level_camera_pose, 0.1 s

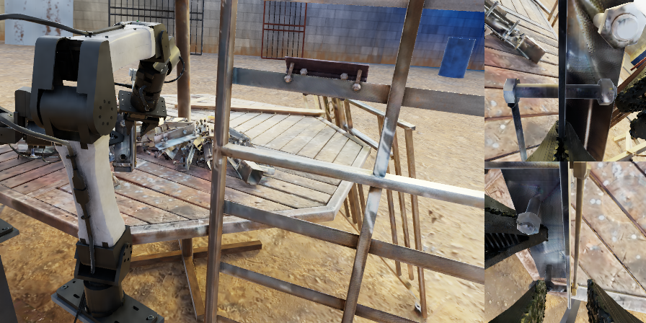R -238 283 791, -35 87 35, 90 21 39, 30. L -289 315 819, 91 16 39, 40 -61 -69, 3. Camera 519, 2 40 92, 100 -6 0
R440571448465587535590521539030 L428579455591516539540439431003

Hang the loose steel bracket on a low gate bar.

R439571452465584542590518540030 L428579455590517539541440432000
